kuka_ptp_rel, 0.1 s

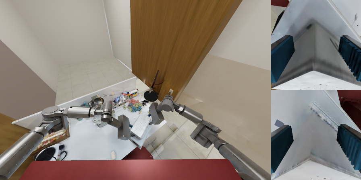R joints 146 -83 26 79 61 -88 -37, 349 -137 201, -3 27 -96, -99 -14 -1, 57. L joints 18 81 12 -88 108 -47 -1, 265 11 191, 6 -47 -88, 99 14 0, 58. Torso joints 329. Base. Camera 59 -2 854, 72 -2 -70, -1 -100 1

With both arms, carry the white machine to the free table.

R: PTP_REL {A1 -0.17, A2 0.29, A3 0.18, A4 0.38, A5 -0.02, A6 0.21, A7 -0.45}
R: GRIP(55.2)
L: PTP_REL {A1 0.08, A2 0.28, A3 -0.13, A4 -0.22, A5 0.91, A6 -0.32, A7 -1.47}
L: GRIP(55.8)
